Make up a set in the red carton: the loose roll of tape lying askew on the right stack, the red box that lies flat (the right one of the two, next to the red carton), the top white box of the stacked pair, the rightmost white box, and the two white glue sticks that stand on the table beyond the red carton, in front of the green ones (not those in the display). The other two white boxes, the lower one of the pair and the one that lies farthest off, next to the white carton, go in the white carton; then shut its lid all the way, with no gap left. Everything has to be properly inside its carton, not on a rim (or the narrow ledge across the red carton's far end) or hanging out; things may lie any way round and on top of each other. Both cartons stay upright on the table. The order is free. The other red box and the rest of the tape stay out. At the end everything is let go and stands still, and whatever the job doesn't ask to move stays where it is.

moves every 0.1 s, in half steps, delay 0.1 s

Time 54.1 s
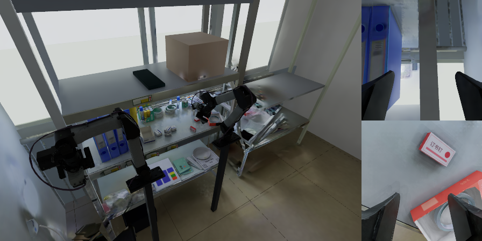C536 R545718553463583542535471589072 L376672402473588540415498447087

R437458556503542555500
R441456558502542552500
R444454560504540549500
R451454552507528539500
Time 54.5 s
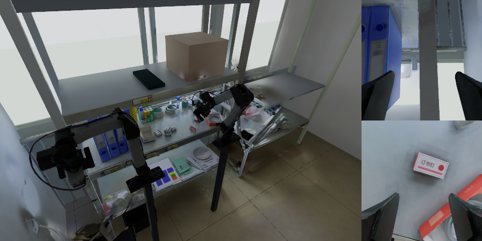C536 R540718557459578547557483580073 L376672402473588540415498447087

R456452555509526536500
R460454556510524534500
R462456557510524534500
R463454550512518528500
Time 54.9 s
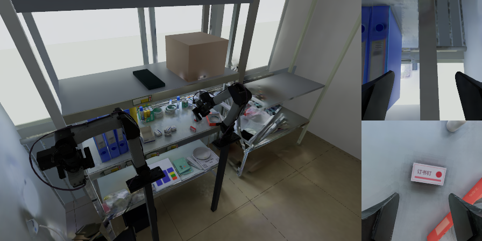C536 R538719559458576550569491572073 L376672402473588540415498447087

R465456547513514526500
R468460546512514523500
R472464548513514521500
R473466549511514520500
